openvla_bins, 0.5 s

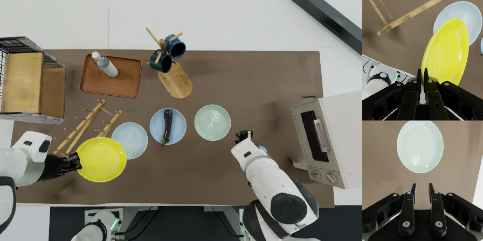R 228 73 665, 2 -31 95, 5 -95 -31, 27. L -363 163 587, 12 26 96, 85 -52 4, 6. Camera 866, 0 -12 -99

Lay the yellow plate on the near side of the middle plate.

128 128 128 128 128 128 80 168 137 155 140 157 147 0
